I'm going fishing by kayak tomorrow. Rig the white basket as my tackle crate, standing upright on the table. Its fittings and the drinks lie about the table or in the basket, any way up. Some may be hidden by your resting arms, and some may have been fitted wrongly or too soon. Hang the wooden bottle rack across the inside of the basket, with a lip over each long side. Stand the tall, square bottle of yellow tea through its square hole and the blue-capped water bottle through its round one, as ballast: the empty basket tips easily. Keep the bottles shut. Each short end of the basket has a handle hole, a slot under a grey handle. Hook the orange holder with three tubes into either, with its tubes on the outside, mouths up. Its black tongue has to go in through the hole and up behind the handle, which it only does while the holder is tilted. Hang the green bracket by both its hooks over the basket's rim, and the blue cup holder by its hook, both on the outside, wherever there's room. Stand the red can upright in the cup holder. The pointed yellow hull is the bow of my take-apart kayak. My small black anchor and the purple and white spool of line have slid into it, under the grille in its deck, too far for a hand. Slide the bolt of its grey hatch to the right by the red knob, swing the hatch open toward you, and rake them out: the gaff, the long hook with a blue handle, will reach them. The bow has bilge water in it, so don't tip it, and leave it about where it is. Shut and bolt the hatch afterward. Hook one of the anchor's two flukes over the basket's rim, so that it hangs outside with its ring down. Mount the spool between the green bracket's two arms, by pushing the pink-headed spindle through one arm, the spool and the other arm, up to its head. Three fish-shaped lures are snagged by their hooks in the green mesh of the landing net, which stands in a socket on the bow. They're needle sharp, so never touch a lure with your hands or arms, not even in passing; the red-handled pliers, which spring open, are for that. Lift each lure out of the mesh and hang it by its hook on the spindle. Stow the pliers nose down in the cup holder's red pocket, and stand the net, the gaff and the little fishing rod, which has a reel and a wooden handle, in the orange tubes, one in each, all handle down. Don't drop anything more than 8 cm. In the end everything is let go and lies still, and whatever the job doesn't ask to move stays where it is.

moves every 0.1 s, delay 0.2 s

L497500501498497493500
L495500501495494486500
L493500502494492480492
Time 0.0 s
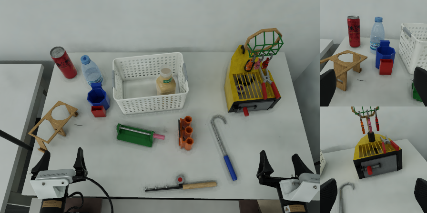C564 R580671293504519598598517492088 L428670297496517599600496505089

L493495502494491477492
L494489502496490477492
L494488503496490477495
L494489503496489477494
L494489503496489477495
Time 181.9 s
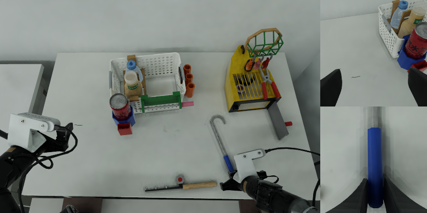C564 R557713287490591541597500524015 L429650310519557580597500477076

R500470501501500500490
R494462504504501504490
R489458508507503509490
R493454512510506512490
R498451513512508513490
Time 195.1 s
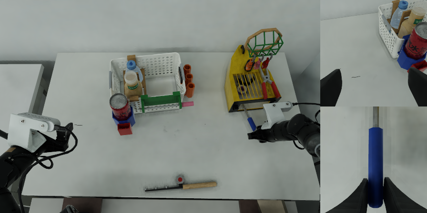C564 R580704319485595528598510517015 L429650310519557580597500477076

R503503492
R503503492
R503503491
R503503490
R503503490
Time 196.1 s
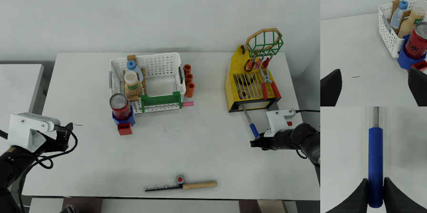C564 R581704313485595528598510517015 L429650310519557580597500477076

R503504489
R502503492
R501503495
R501503497
R501503498
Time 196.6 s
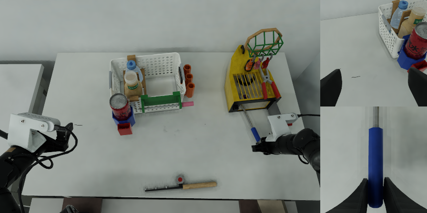C564 R582704310485595529598510517015 L429650310519557580597500477076

R501503498
R501503498
R501503498
R501502498
hold
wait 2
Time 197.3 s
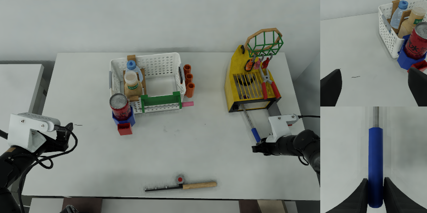C564 R582705309485595529598510516015 L429650310519557580597500477076

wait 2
R500500497
R500501494
R500501492
R500501491
R500501490501499501490
R500501490
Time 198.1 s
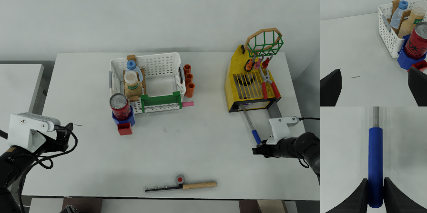C564 R582705308485595529598510516015 L429650310519557580597500477076

R500501489
R499500489
R499500488
R499500487
R498500487
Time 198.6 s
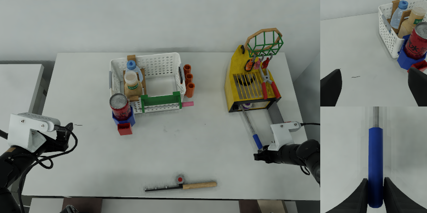C564 R582705303485594530598510517015 L429650310519557580597500477076

R498500486498500501490
R497501486
R496501485
R496501484497499501490
R495502484497499501490
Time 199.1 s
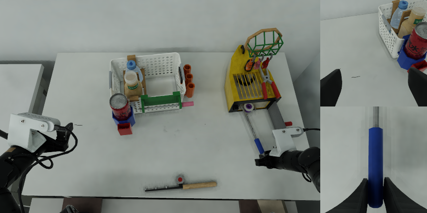C564 R583705299486594532598510515015 L429650310519557580597500477076

R494502483497499501490
R493502483497499501490
R490502483497500501490
R487502484497500501490
R484503485497500502490
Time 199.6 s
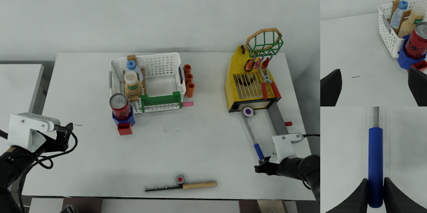C564 R581704294486594532598509516015 L429650310519557580597500477076

R483503486496500502490
R483503486496500501490
R483502486496500501490
R483503486497500501490
R484503487497500501490
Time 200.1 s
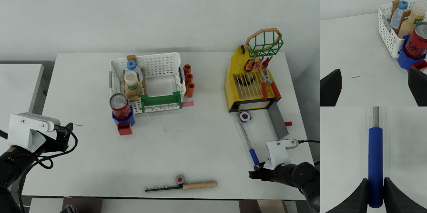C564 R575704290486594531598510515015 L429650310519557580597500477076

R485503487497500500490
R486503488
R486503489
R486503489498501500490
R487502491
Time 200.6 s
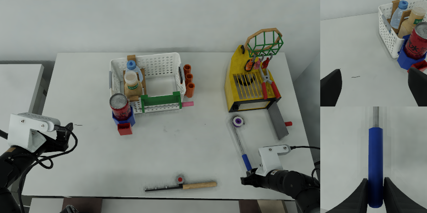C564 R569704285485594530598511515015 L429650310519557580597500477076

R488502492
R488501492
R488501493499501498490
R488501494
R488502494
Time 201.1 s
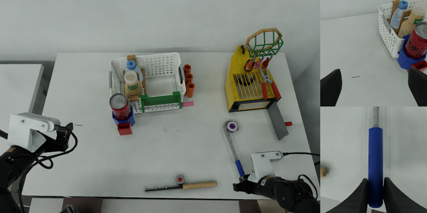C564 R563705281484594529598513514015 L429650310519557580597500477076

R488502493500501498490
R487502493
R488502493
R488501494500501498490
R488501494
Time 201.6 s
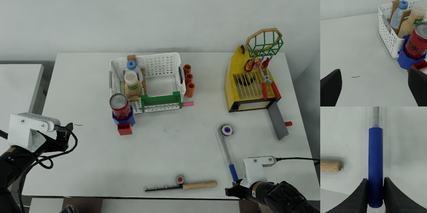C564 R557705277485595529599513512015 L429650310519557580597500477076

R488501495
R492500498
R496500502
R499499507501499497490
R499497510501498497490
